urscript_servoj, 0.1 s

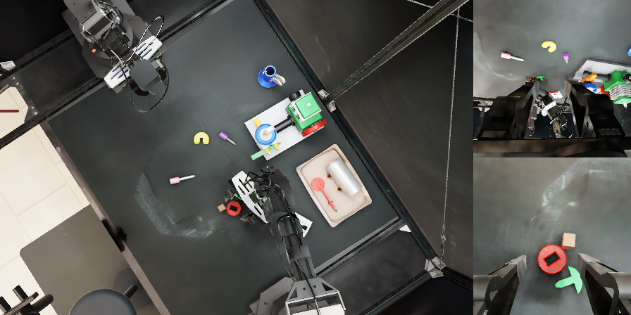R joints -22 18 19 29 71 49, 28 -119 48, -54 -5 -84, -9 100 0, 60. L joints 5 -51 51 6 56 -5, 39 245 201, 10 -57 -81, 98 18 -1, 32. Camera 92 -31 1059, 2 3 -100, 84 -55 0
servoj([-0.3863, 0.3176, 0.3331, 0.5040, 1.2340, 0.8621]) # right
rq_move(26) # right
servoj([0.0922, -0.8862, 0.8923, 0.0999, 0.9754, -0.0918]) # left
rq_move(133) # left

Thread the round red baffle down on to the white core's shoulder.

servoj([-0.3785, 0.3470, 0.3512, 0.5141, 1.1933, 0.8429]) # right
rq_move(24) # right
rq_move(129) # left
